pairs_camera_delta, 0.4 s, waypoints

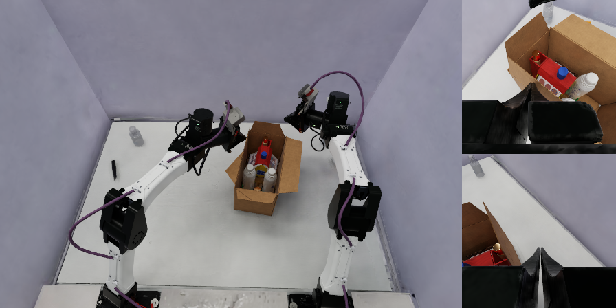R 204 -130 981, -75 -35 56, 63 -64 44, 0. L 43 -58 929, 84 -24 48, 48 74 -48, 0. Camera 980, -1 -56 -83

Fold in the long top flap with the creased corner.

R: rotation rx=+0.1 ry=+0.0 rz=+0.0 | L: position x=+31 y=+34 z=+38 rotation rx=-5.2 ry=-1.4 rz=+1.6
